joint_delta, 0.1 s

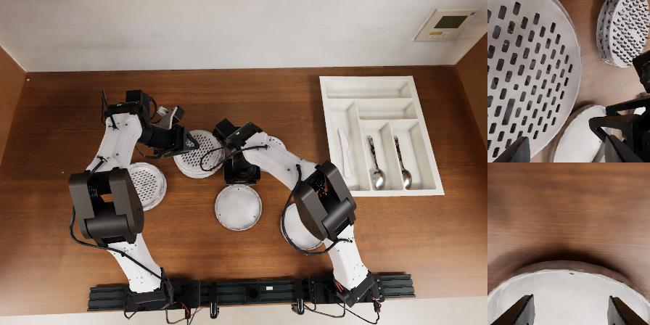R joints 39 129 100 -65 -8 38, 309 33 47, -14 8 -99, -1 -100 -8, 41. L joints 4 116 91 -65 42 8, 392 170 126, 4 -67 -74, -6 -74 67, 42. Camera 35 45 931, 36 -3 -93, -3 -100 2

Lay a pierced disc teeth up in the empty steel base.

R382478509473417313501 L394493520556428304499
